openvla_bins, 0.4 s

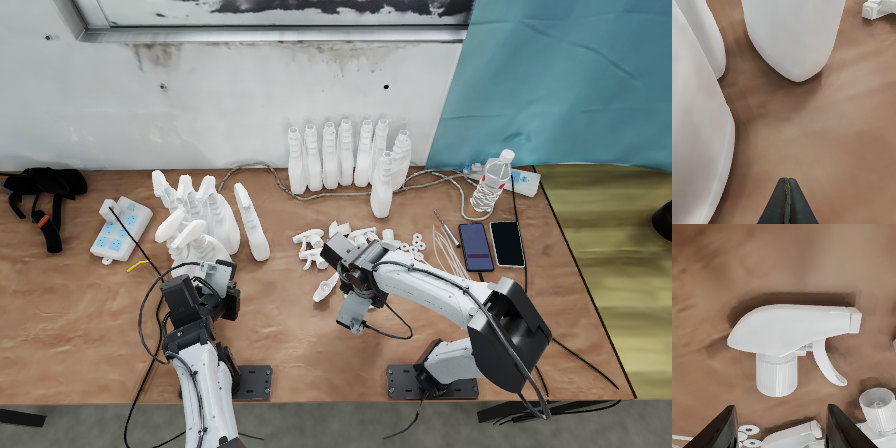R 73 158 869, 9 32 94, -91 -36 21, 42. L -251 150 887, 19 -30 94, 97 20 -13, 0. Camera 899, 1 -55 -84

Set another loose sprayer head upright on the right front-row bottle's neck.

129 130 134 128 128 128 108 128 128 128 128 127 128 0
